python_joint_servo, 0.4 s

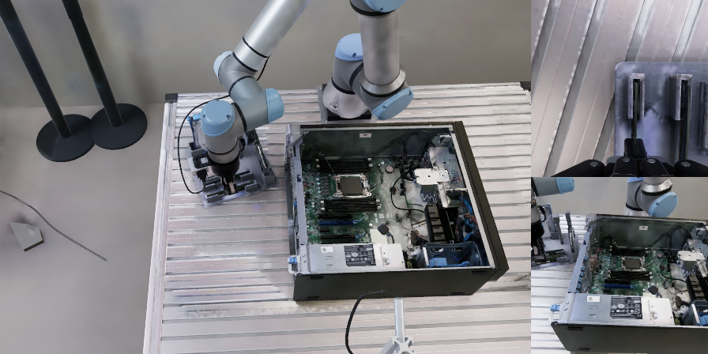R joints 24 -74 123 -138 -89 -173, 318 -376 31, 0 0 -100, -96 -29 0, 3. Camera 1026 -316 1158, -55 3 -83, 6 100 0
arm.servo_j([0.418, -1.291, 2.142, -2.405, -1.560, -3.019])
arm.gripper.move(0.003)

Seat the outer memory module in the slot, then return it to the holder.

arm.servo_j([0.419, -1.317, 2.129, -2.366, -1.560, -3.019])
arm.gripper.move(0.000)
